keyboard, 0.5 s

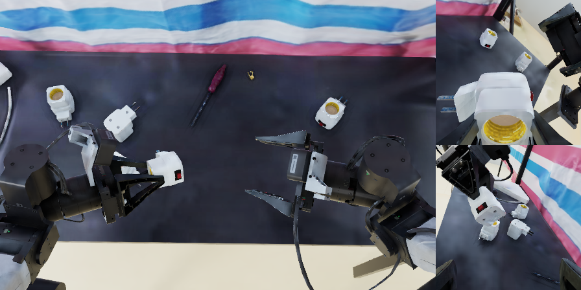R 52 667 221, -96 12 25, 20 -31 93, 80. L -119 692 217, 91 24 35, 42 -56 -71, 36. Camera 855, -2 93 36, 100 2 0

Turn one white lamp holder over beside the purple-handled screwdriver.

R> a10 f17 i4 q4 x1 L> d37 f4 s1 k20 e13 l7 x36
